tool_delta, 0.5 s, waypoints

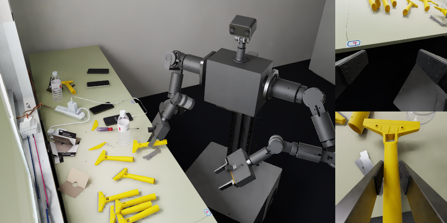R -95 1219 1477, -48 86 -18, -17 11 98, 24. L 245 1181 1164, -75 66 0, -12 -14 98, 86. Base. Camera 1258, 0 56 83, 100 0 0

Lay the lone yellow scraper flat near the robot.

R498503505501500500489 L499500500502500499500 B500500499
